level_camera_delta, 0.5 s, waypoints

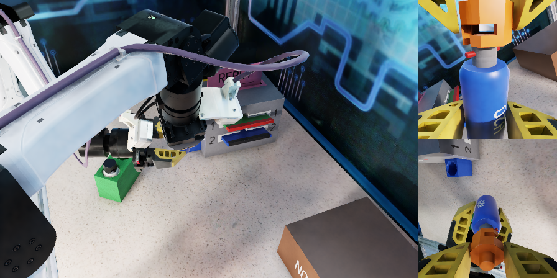R -37 408 470, -5 89 46, 29 45 -84, 26. L -40 477 508, 100 0 3, 3 47 -88, 34. Camera 658, 2 67 74, 100 -3 0

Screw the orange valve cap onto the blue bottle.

R500511506500496498474 L500499500500500500466
